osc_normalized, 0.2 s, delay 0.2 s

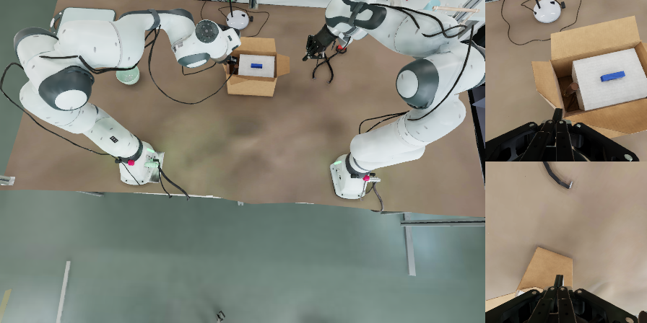R 462 -263 218, -15 42 -89, -89 -45 -6, 0. L 389 106 256, 39 -8 -92, -23 -97 -1, 0. Camera -317 -10 1201, 26 1 -97, 6 -100 1

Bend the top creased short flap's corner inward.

[0.003, 0.020, -0.019, 0.011, 0.030, -0.082, 0.99, -0.001, -0.003, 0.002, 0.002, 0.001, 0.004, 1.00]
